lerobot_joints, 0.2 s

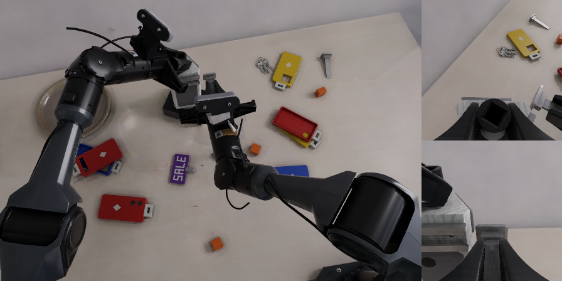R joints 35 121 -66 58 -54 -34, 481 -70 172, 99 -3 -17, -3 -100 -1, 12. L joints -20 137 -127 -47 51 61, 539 -14 210, 39 -71 -59, -88 -48 0, 24. Camera 116 11 764, 37 -8 -92, -21 -98 0
{"right_j1.pos": 34.6, "right_j2.pos": 120.9, "right_j3.pos": -65.9, "right_j4.pos": 58.3, "right_j5.pos": -54.0, "right_j6.pos": -33.9, "right_grip.pos": 12, "left_j1.pos": -20.1, "left_j2.pos": 137.4, "left_j3.pos": -126.7, "left_j4.pos": -46.9, "left_j5.pos": 50.5, "left_j6.pos": 60.9, "left_grip.pos": 24}

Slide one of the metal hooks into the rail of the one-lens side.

{"right_j1.pos": 35.3, "right_j2.pos": 121.3, "right_j3.pos": -67.3, "right_j4.pos": 60.3, "right_j5.pos": -53.1, "right_j6.pos": -35.7, "right_grip.pos": 0, "left_j1.pos": -20.1, "left_j2.pos": 137.4, "left_j3.pos": -126.7, "left_j4.pos": -46.9, "left_j5.pos": 50.5, "left_j6.pos": 60.9, "left_grip.pos": 0}
